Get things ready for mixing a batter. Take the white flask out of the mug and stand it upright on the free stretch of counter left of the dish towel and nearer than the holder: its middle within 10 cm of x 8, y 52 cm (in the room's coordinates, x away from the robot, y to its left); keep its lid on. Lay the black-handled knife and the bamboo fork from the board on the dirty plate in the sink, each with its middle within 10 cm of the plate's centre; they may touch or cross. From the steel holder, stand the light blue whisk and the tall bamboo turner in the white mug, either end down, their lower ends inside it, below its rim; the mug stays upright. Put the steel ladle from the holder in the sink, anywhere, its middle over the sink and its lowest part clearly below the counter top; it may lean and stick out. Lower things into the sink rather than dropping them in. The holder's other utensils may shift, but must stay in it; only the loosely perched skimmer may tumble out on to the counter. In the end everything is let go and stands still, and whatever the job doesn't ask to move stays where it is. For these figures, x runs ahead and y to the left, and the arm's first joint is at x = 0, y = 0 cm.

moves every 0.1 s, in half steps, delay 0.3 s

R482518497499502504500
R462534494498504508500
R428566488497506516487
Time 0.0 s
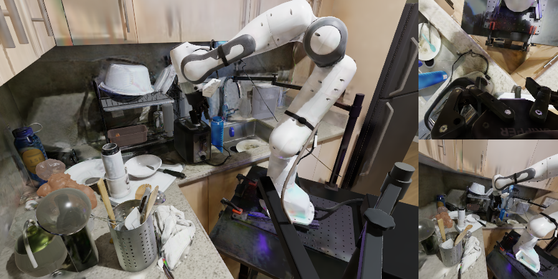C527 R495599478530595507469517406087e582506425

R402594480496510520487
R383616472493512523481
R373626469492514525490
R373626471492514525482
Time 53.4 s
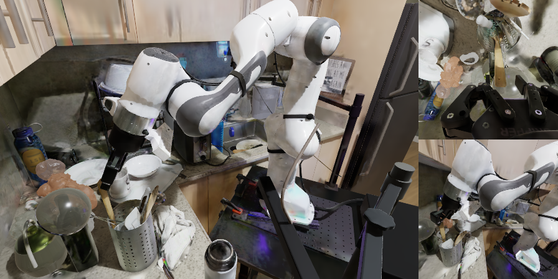C527 R432591365454589497508501400054e563506424

R481514500497506501500
R487500502497506501500
R491494501497506501500
R491494503497506501460
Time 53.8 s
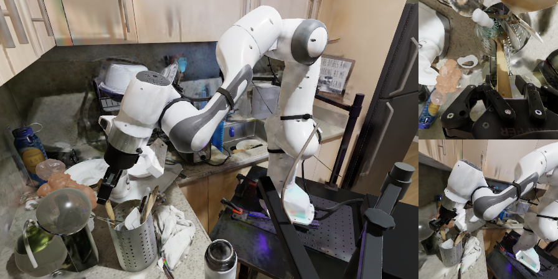C527 R428601364454589497508501400054e555507423

R492496504497506501460
R493498502498504499460
R496500501500502500460
R499500497500502500469
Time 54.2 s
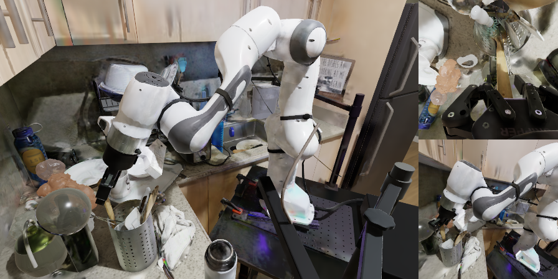C527 R427601364454589497507501400045e554508423

R501502498500500500475
R501502498501500498475
R502502501501500498475
hold
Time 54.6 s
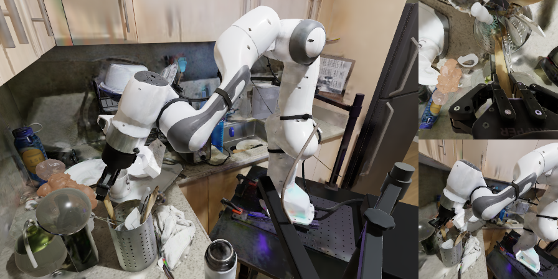C527 R426600365453588498506500400025e554508423

hold
hold
R505478506501510498490
R507456513501522498490
R509430519500534500490
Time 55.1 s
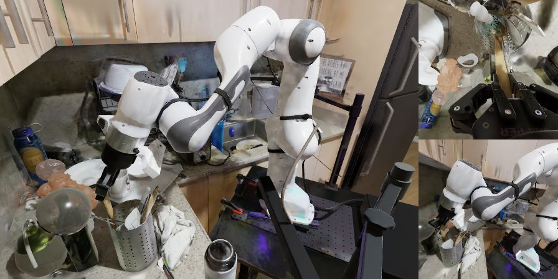C527 R426600365453588498506500400025e554508423

R511410524502542501490
R514396529501546503490
R515390532501548503490
R516382530501548503490
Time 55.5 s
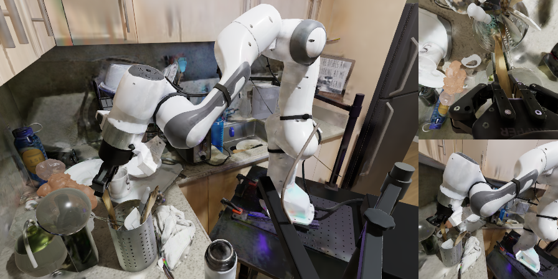C527 R426596366455589502495500400025e554508423

R514378529501546503490
R511366520501534503490
R508360513501522503490
R506356508501512503490
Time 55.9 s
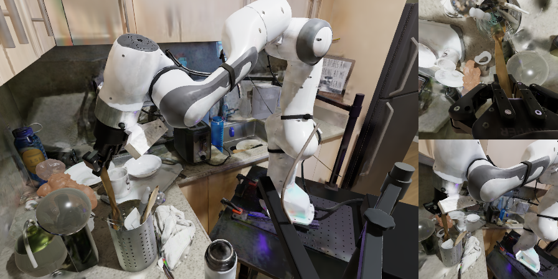C527 R427581370457589513472500404025e558507423

R505358504
R504376508
R500396513
R485434541
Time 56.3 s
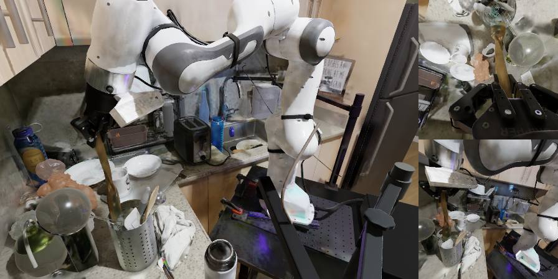C527 R427561372458588519460501408025e559507423

R472466569499494496490
R454500609499494496490
R443522635499494496490
R435536647497494497490
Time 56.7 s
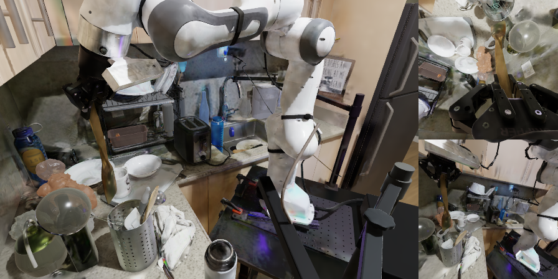C527 R427546376456587521458501409025e559507423

R435550649496494499490
R438560646498494499490
R439564642498492499490
R441568635497492501490
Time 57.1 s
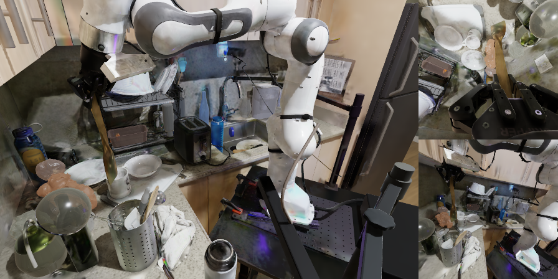C527 R417547397458588523457503410025e557507425

R443568629497492501490
R450562612497492501490
R455556597497492501490
R466542569496492501490
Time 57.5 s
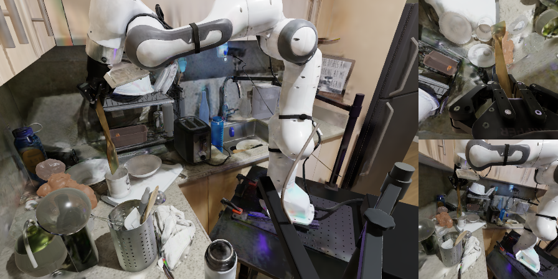C527 R407557421459588525457505410025e553507429

R474532549495494503490
R485516522495494503490
R492506506497494503490
R497498495497494503490
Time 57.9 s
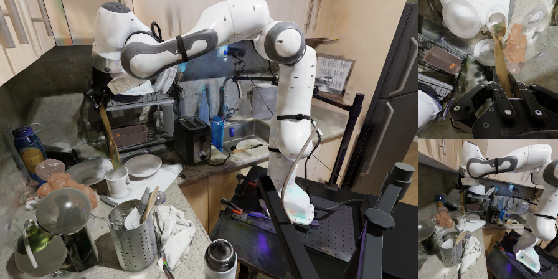C527 R401565438459588525457506410024e548509431

R499496491497494503490
R500496492497494503490
R500496492497494503490
R502498494497494501490
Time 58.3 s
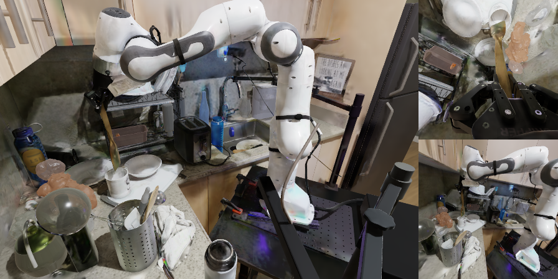C527 R399567441459588525457506410024e547509432

R506500495
R507500498
R507500498
R507500498
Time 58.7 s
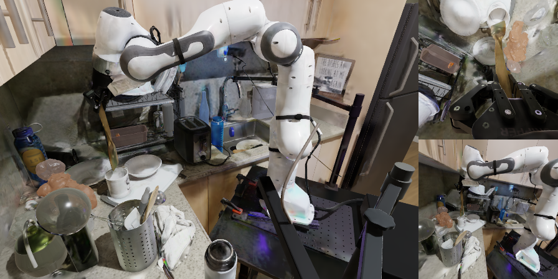C527 R398566440458588523459504409024e547509432

R507498498
R504498499
hold
hold
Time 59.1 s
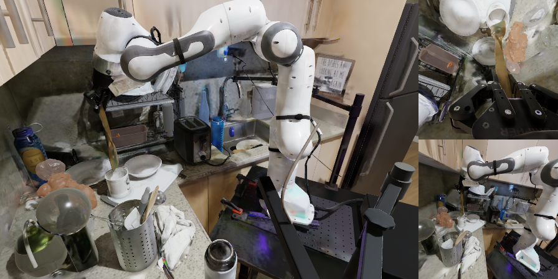C527 R399567440458588523460504409024e547509432

hold
hold
hold
R492522500
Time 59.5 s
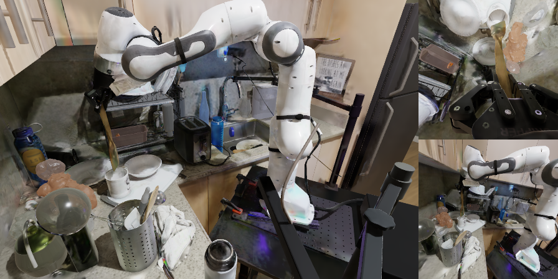C527 R399566440457588523460504408024e548509432

R485542502
R477566501499500497490
R470582503497500495490
R463590503499502491490
R460590502499502489490
R454586500498502485490
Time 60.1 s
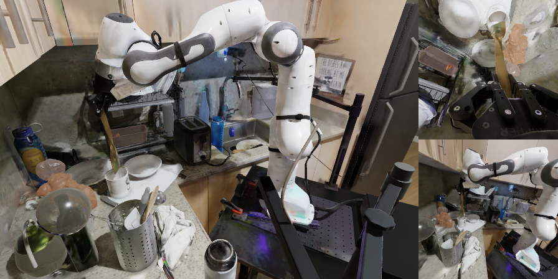C527 R399572440458588522461504408024e547509432

R448578500498502485490
R443570501499502483490
R444568504500500479490
R447558502500500479490
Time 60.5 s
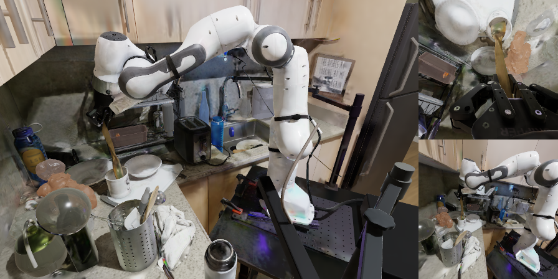C527 R397585440464591521461506408024e540512432

R452550500500500481490
R461532498500500485490
R470518497499500489490
R478508497500500494490
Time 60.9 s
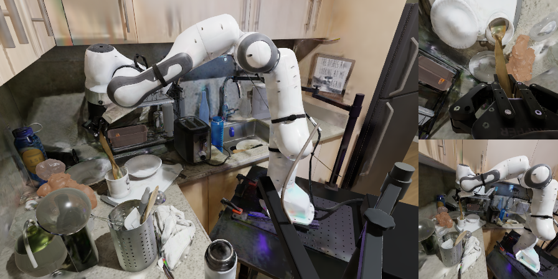C527 R392595440471593521462509408024e530516432

R486502498
R490502499
R492502500
R490504499
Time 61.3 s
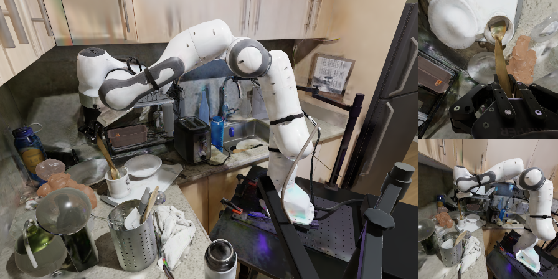C527 R388598440474594521463510408024e525520432

R492504500
R494504500
hold
hold
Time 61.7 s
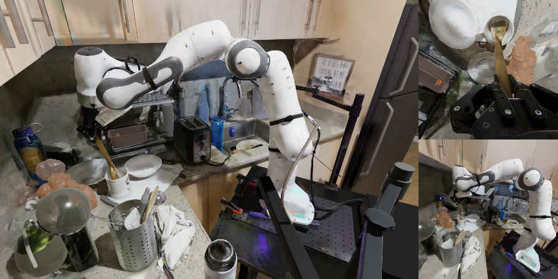C527 R388598440476595521462511408024e524520432

R503498503
R503498503
R504498501
R504498501
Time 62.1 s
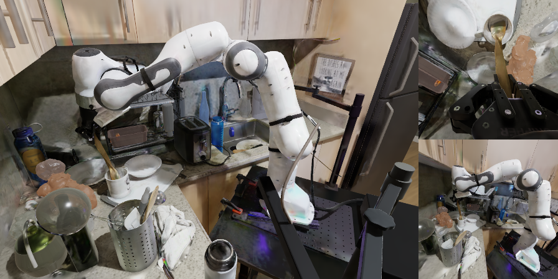C527 R387598440476595521462511408024e523521432

hold
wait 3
R504498501500500500530
R504498501500500500530
R504498501500500500530
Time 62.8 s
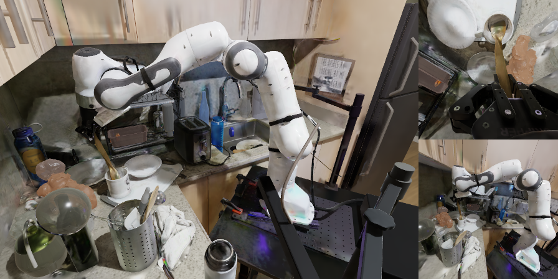C527 R387598440476595521462511408024e523521432

R504500499500500500521
R516478495500500500512
R526456489
R545426483
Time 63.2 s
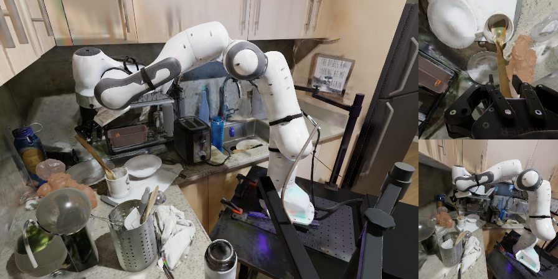C527 R387598440476595521462511408047e523521432

R560404477500498500500
R571418468499486502500
R574442462501474503500
R583480455503454505500
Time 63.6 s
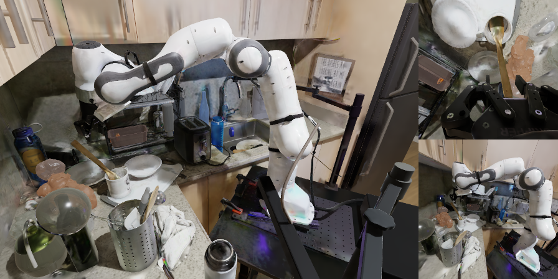C527 R389591439476595521462511408054e526519432

R586506447503440509500
R592522441504428514500
R599526438504420514500
R605522438505416516495
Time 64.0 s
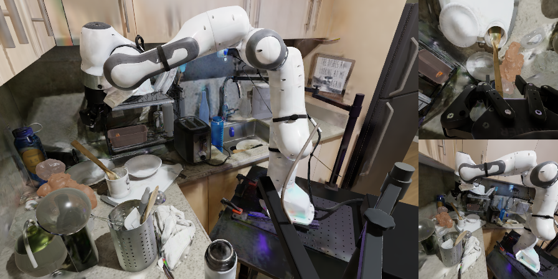C527 R398581432472594518477511403054e538513431

R607518439505416518495
R607514439507416519495
R606514436507416519500
R602512433506416521500
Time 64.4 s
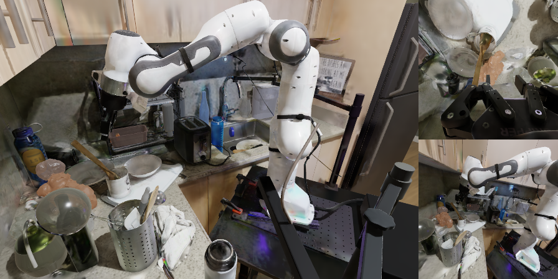C527 R410585422462592505517512402051e553508430

R600510435504414520500
R595508435504414520500
R593506437504416522500
R590504434504416522495
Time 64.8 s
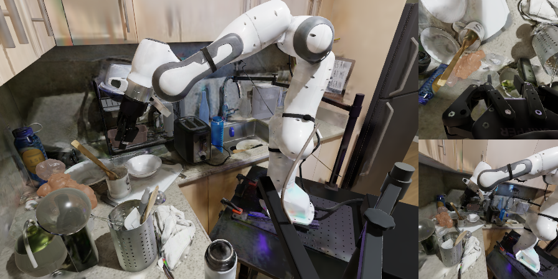C527 R425588411458590489557517419048e568505430

R590506434502416521495
R588506433502416520500
R590504434501418517500
R579502441502426515500
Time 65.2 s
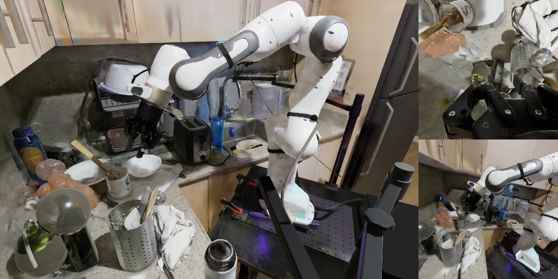C527 R439590401460587472585524452045e578506434

R569498446500436515500
R552496460498450512500
R539494468498462508500
R522492482496476505500e508504513
